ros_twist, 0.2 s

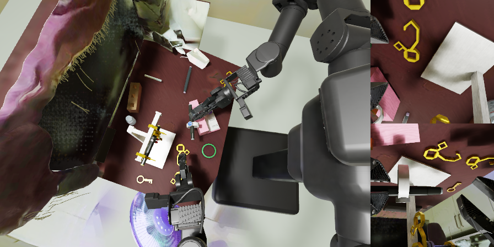R 356 -98 140, 69 55 -46, 48 12 87, 15. L 361 81 112, 15 -63 -76, 29 -70 65, 56. Camera 348 126 859, 4 -25 -97, -99 -17 0

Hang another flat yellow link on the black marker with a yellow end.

right_twist: {linear: {x: 0.000, y: 0.000, z: 0.000}, angular: {x: 0.00, y: 0.00, z: 0.00}}
right_gripper: {position: 0.000}
left_twist: {linear: {x: 0.025, y: -0.017, z: -0.032}, angular: {x: -0.12, y: 0.89, z: 1.01}}
left_gripper: {position: 0.051}
